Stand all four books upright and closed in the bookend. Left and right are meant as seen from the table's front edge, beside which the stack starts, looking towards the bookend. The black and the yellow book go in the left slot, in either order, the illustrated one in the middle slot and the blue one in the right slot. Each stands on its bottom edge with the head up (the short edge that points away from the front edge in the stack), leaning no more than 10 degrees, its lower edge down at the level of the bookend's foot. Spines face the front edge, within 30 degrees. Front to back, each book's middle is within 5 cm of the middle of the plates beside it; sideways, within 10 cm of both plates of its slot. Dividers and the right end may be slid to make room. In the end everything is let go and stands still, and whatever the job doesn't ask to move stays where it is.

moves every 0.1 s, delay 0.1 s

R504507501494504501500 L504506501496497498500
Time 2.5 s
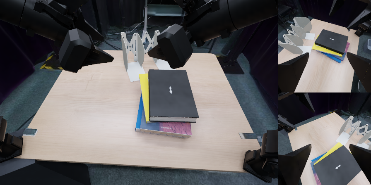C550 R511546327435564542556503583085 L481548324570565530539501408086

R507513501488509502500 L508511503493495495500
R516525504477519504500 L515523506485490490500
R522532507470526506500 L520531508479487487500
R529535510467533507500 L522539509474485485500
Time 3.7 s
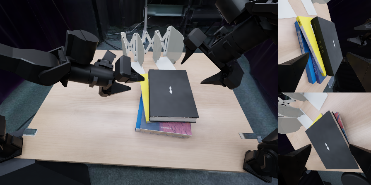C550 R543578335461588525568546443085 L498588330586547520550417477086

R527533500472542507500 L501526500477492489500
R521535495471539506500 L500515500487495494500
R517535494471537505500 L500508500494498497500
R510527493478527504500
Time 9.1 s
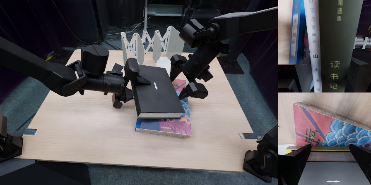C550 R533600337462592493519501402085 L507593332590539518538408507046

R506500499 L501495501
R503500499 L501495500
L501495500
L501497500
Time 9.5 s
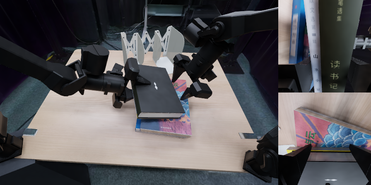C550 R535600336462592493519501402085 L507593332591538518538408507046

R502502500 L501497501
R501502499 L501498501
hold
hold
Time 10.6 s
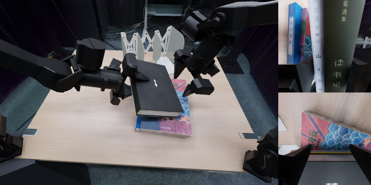C550 R536594337472596499519504402085 L504586332590538520539408500044

R491463498511497489500 L466464503529500507490
R485463494511496492500 L466472503532501511490
R483463492511496494500 L469479504531501513490
R481465490511495497500 L475486505530501515490
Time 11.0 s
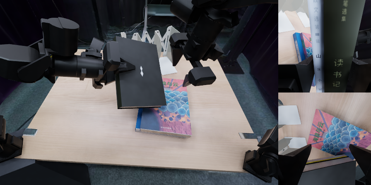C550 R531579336485598513524516404085 L492573333586538533549421464044

R480465489511495498500 L479491507529502517490
R481465487510496499500 L486496508528503519490
R482464487510497499500 L492498508527504520490
R484464487511498500500 L499502509526505522490
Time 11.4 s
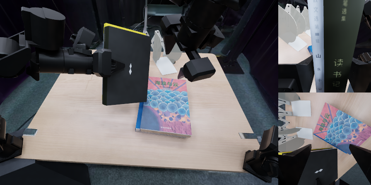C550 R524565332487596526531529410085 L485570335579544543561454435044

R485464487512499501500 L504504509524506523490
R488464490512501502500 L511506509523508524490
R492464493512503502500 L516508508522509524490
R496472497510504502500 L520507507522510523490
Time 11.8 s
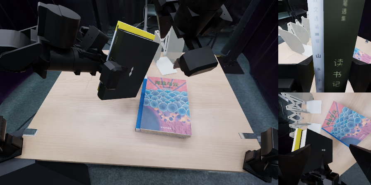C550 R518550327485590542531544416085 L487573339569552550559498420044

R498480499507504501500 L523505505522511523490
R499490500503502501500 L524501501521512521490
R500496500 L523496499521512519490
L517494497516509513490
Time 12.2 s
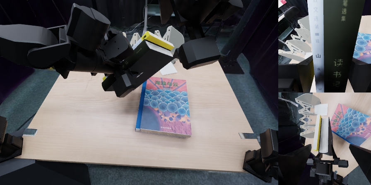C550 R517543327485585550527552419085 L496574340562557554538538416044

L511493498511506508490
L505496500505502503490
L501498501
hold
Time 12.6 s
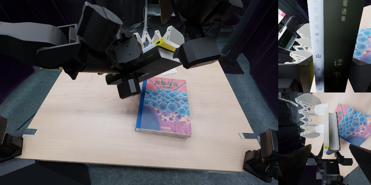C550 R517543327485585550527552419085 L500573339562556556526552419043

hold
hold
R500505501
R499509502501501500500
R498518507
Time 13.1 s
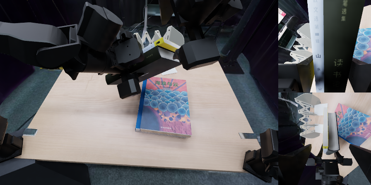C550 R517545327485585550527552419085 L500573339561556556527552419043

R497524511500501501500
R496529516500501501494
R494531517500500500494
R495525515
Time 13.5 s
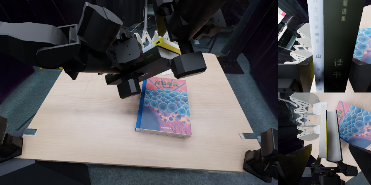C550 R516554332485585550526552419079 L500573339561556556527552419043

R496519511
R498511506
R499505503
R500501501500501500460
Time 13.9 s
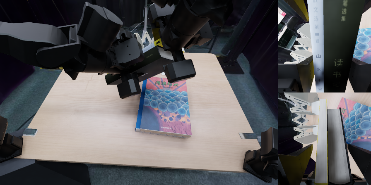C550 R515561336485585550526552419079 L500573339561556556527552419043

R500501500500500500460
R500500500500500500463
R499500500500500500484
R500500500500500500486
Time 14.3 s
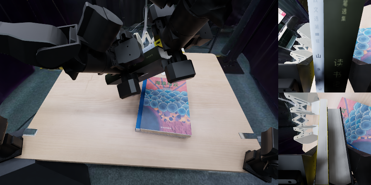C550 R515561336485585550526552419044 L500573339561556556526552419043

R500500500500500500486
R500500500500500500486
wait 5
L500500500500500501540
L500501500500500501540
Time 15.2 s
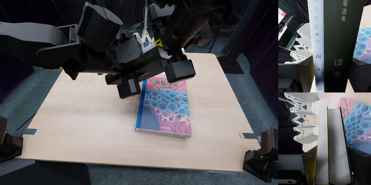C550 R515561336485585550526552419044 L500572339561556556526552419047

R500499501 L500502500500500500535
R498495501501500502490 L498508500499500502512
R499493502502501503490 L498509498498501503500
R499495501 L499507497499501503500
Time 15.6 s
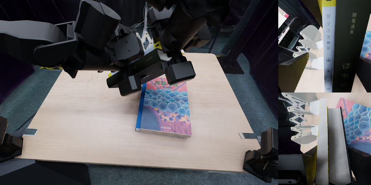C550 R515563335486586549527551418044 L500570340562553557529553420086

R500497501 L493501492
R501497501 L487495486
R510492505502500499490 L481493480497500501500
R518486508503500498490 L478491477495499499500
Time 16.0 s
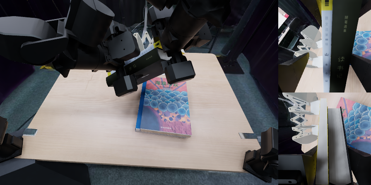C550 R515562335486586549526551418044 L497567337562554557529552420085

R534478513506499494490 L486504482486496494500
R545472517507498492490 L495516488478493489500
R552469515508494488490 L503530495470490485500
R554469513508491485490 L509535497467488482500
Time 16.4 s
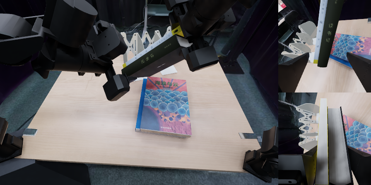C550 R529553341491583555533554423044 L493567331565556551541530414085

R546475508507485481490 L510539499464487483500
R538479507506481479490 L509539496463488483500
R520487505505476478490 L507538497463488485500
R506493505504473479490 L507538496462487486500
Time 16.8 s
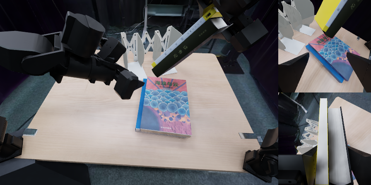C550 R546544344499579561563548439044 L497580330573558536558475422085

R490501504502472480490 L505537495461487488500
R481504504502471481490 L504537495461488489500
R470507504502470482490 L502536494461488491500
R463510504502469484490 L500535494460488492500
